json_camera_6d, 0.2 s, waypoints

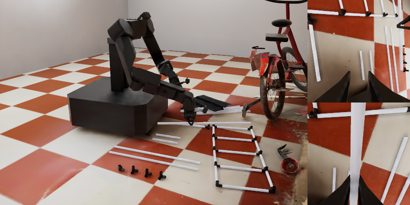R 228 125 1687, 17 88 44, -24 47 -85, 12. L 179 -37 1950, 26 92 -30, -39 -19 -90, 31. Base. Camera 878, 0 -94 -34
{"right": {"position": [0.228, 0.125, 1.687], "rotation": [0.955, -0.038, -0.293, -0.242, 0.471, -0.848], "gripper": 0.012}, "left": {"position": [0.179, -0.037, 1.950], "rotation": [0.885, -0.353, -0.304, -0.386, -0.190, -0.903], "gripper": 0.031}, "base": [0.000, 0.000, 0.000]}

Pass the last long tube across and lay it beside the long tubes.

{"right": {"position": [0.186, 0.155, 1.664], "rotation": [0.954, -0.015, -0.300, -0.271, 0.387, -0.881], "gripper": 0.000}, "left": {"position": [0.185, -0.046, 1.963], "rotation": [0.883, -0.359, -0.302, -0.385, -0.185, -0.904], "gripper": 0.032}, "base": [0.000, 0.000, 0.000]}
